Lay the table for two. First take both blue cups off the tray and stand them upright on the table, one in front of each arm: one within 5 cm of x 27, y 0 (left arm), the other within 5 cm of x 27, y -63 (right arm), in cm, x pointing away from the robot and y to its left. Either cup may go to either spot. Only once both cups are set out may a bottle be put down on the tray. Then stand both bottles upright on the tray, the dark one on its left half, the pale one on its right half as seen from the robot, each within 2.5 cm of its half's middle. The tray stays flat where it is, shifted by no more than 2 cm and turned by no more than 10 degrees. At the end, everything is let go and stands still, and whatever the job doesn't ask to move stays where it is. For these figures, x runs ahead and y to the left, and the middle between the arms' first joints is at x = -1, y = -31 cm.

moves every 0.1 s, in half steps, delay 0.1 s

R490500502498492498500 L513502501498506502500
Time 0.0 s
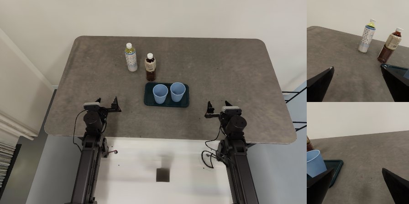C562 R580699355490522597599514507089 L440697360512521597597475493089

R480502504495486497500 L525504502497512503500
R463498508495472495500 L542502503495522507500
R455494510497466495500 L550498505496528509500
R450492515496460493500 L561496507498534511500
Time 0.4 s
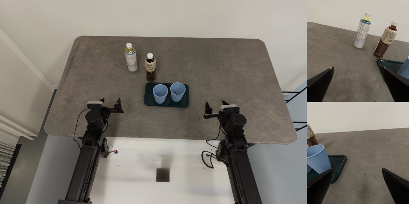C562 R576702356480528594598513517089 L445699360521526594596477485089

R451490517496458493500 L565496508499536513500
R451490519498458492500 L570494509499536513500
R452490521500456490500 L570494511499536513500
R454492523500456490500 L571494513501536512500
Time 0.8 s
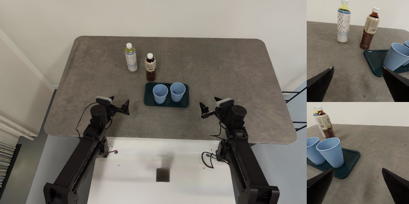C562 R567702360457536583590510543089 L459701361542535584591482462089

R456494522500456490500 L571494513501536512500
R456496522500458490500 L571494513503536514500
R458498522500458490500 L573496512503536514500
R455500520500456490500 L573498512503536514500
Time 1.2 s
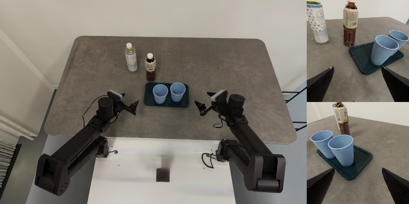C562 R560702365441541570578507562089 L471702363555540573582487445089

R455504516500456490500 L570498511503536514500
R469504507500470492500 L544496506504524509500
R473504506499476494500 L540498503504520507500
R473504508499476494500 L542500505502520508500
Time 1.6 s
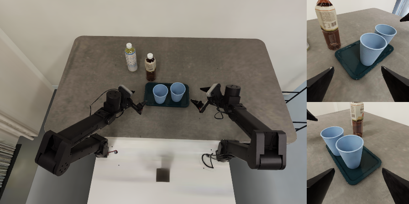C562 R553702369430546555562502578089 L482703364565546561571493430089

R471504507499474496500 L543500507504522507500
R478504503499480496500 L531500503503516505500
R480502501498484498500 L525500502503514505500
R482502502498484498500 L523498503503512503500
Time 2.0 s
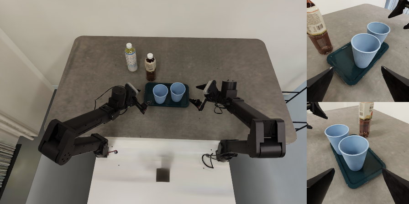C562 R550703371426548547554500584089 L488704365569548555564496423089

R484502502498486500500 L521502501501510504500
R484502500500488500500 L520502499501510504500
R484502500500488500500 L518502500501510504500
R484502502498488498500 L518502500501510504500
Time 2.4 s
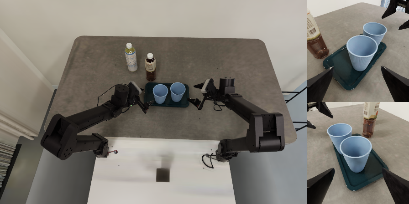C562 R548704372424550542548500588089 L491703366571549551560498420089

R485502499498488498500 L516504498501510504500
R489502496498492500500 L510502500500506502500
R493500495498494502500 L506502499
R495500495 L504502499
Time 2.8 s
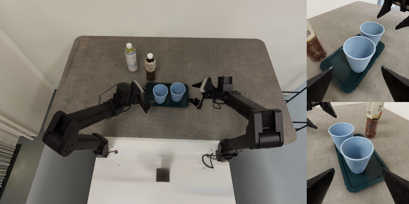C562 R546704373423551539544499590089 L493704366572550549557499418089

R495500495
R495500497
R495500497
hold
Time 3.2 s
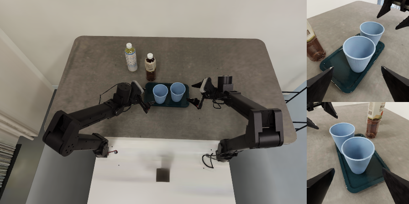C562 R546704372422551538543499590089 L493704366572550548556499417089

hold
hold
hold
R483510508 L516508509
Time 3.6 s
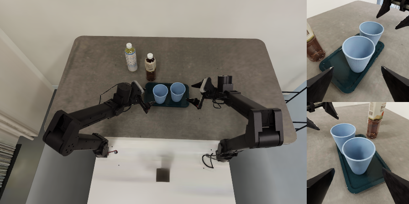C562 R546704372422550537543500590089 L494704366572550548556499417089

R467520516 L533518519
R457528526 L544526529
R454532531 L547528535
R457530528 L540524534
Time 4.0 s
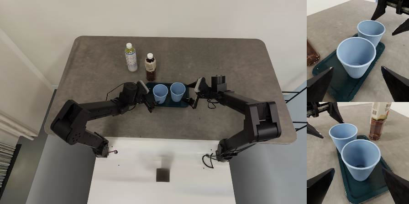C562 R537709375421550535540500592089 L502709370572551546554499416089

R465526526502506500500 L536522531
R474516522 L526516525
R480512521 L519514518
R489506515 L509508512
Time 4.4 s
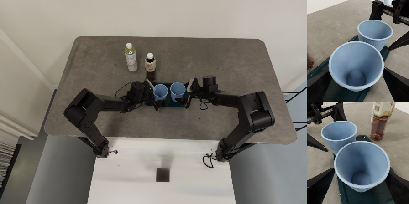C562 R531713378421550535541500591089 L508713374573550547555499416089

R496504511 L504506507
R500502508500504500469 L501504504500498500469
R501502506500504500469 L498504502500498500469
R501500506500504498482 L497502503498498500482
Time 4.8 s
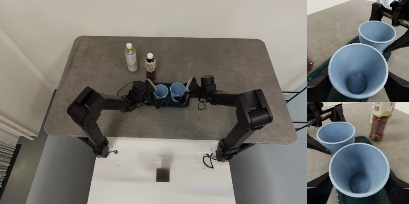C562 R530713379421550536542500591077 L509713375573550547555499416077

R501500506500502498482 L496504501498498500483
R503502503500502498482 L496504501498498500483
R502488502 L496488501
R502472502 L498474500
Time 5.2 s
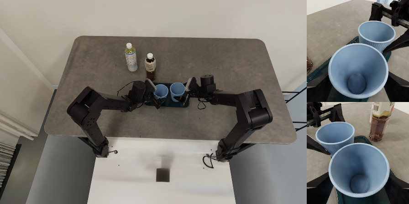C562 R530713379422551536542500591076 L509713375573550547555499416077

R500462502 L498464502
R500462502 L498464502
R502480500 L498480500
R502494498 L498492498
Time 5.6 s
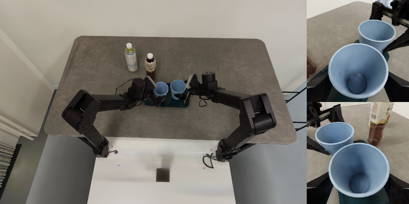C562 R531707380422550537542500591076 L508707375573550547555499417077

hold
hold
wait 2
R516498498500508500490 L480498501500492500490
R534500494500516500490 L461498499500486500490
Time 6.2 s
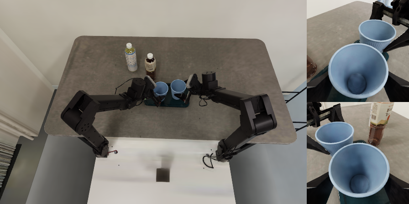C562 R531707379422551537543500590076 L508707375572550548556499417077

R550498493502524502490 L438498500500480500490
R558496493502530502490 L428498498500476500490
R547494498502524502490 L442500499500482500490
R547494498500524500490 L440500499500482500490
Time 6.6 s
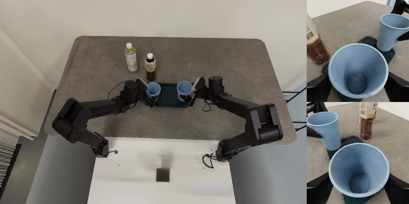C562 R540707377429551548556500583076 L497706374566550556566499425077

R554496492500526500490 L432500497500478500490
R555498490500528500490 L432498497500478500490
R555500490500528500490 L429500496500478500490
R557498491500530500490 L425500494500476500490
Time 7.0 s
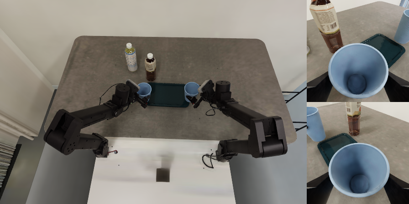C562 R552706374439551561570499571076 L483706373557550566576499435077

R555498492500528500490 L431500493498478500490
R555498490500528502490 L431498495498478500490
R559498487498528502490 L427500494498476500490
R555498488498528500490 L431500493500478500490
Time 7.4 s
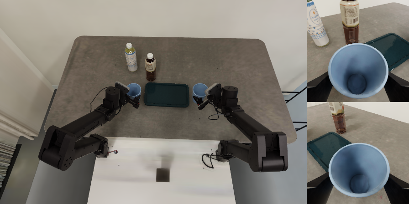C562 R563705372451550572582499557076 L469705372546550574585499448077

R555498488500528500490 L428500492498478502490
R559500487500530500490 L426500492498478500490
R557498487500528500490 L432500491498480500490
R557498487498528500490 L434502488500482500490
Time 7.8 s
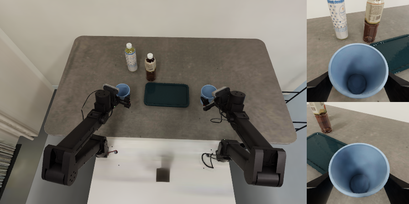C562 R572705369463550579590499543076 L456705371534550580592499461077

R560500484498530500490 L430502489500480502490
R554500486500526500490 L439502491498482502490
R556504485500528500490 L445508492500484500490
R556506485500528500490 L449512491500486500490
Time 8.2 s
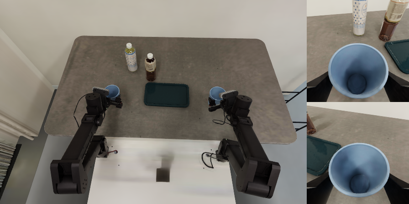C562 R583705366478550584597499526076 L442705370522550584597499475077

R541506491500520500490 L468508493500492500490
R525514494500512500490 L483512498502498502490
R518520496502510500490 L489522498502500500490
R518520498502510500490 L490522500502498502490
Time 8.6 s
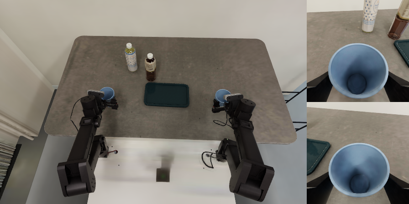C562 R590709363489552585599500514076 L436710368516552584598498482077

R517512502504508499490 L493510504
R511508504504504499490 L495506503
R507508503 L497506503
R503508503 L500508502
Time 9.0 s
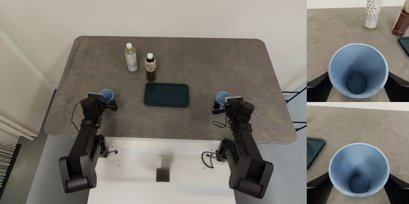C562 R592712363491552585599500510076 L434713368515551585599499484077

R501508504 L501506504
R501508504 L501504504
R501504504 L501504504
hold
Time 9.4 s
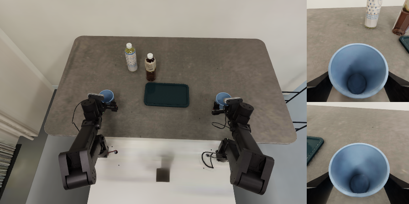C562 R592714364491550586599499511076 L434714368515550585599499483077

hold
L500502498
L500502498
L500504498
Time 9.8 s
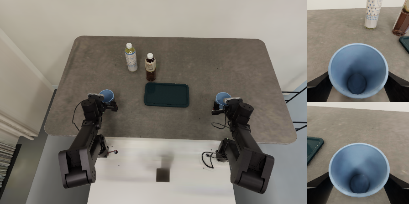C562 R592714364491550586599499511076 L434714369515550586599499483077

L500504498
hold
hold
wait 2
R502502500500502500514 L500502498500498498514
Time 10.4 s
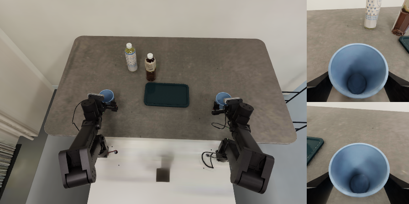C562 R592714364491550586599499511076 L434714369515549586598500482077

R500502500500502500512 L500502498500498498513
R500500500500500500509 L500500498500498498510
R499490504 L501492504
R499490504 L501492504
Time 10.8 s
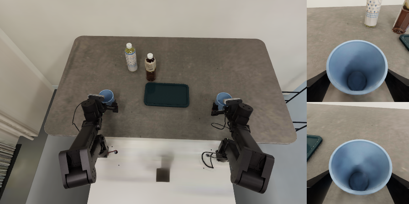C562 R592716363492551585600499509087 L434716368515551585599499483088

R497492505 L499494504
R499494504 L501494504
R502480489 L498486492
R502468473 L496476480
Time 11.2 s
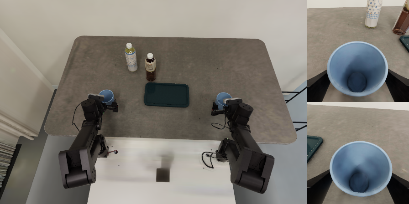C562 R592714363492550586600499510087 L434714368515550586599499484088

R500466465 L498476472
R498470464495498503500 L501482469494504499500
R499462469494498501500 L502478471494504499500
R498454472494496501500 L502476475494504499500
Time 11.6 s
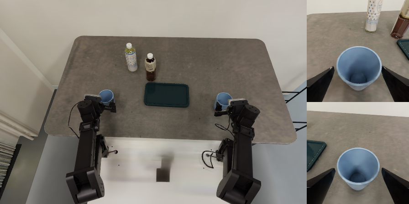C562 R593704357493549587600499509087 L433707364514548586599500484088

R495452487494492501500 L503468479
R489456498494488501500 L504462483
R471470519496484501500 L505460493
R455480535496482501500 L505462503498506500500
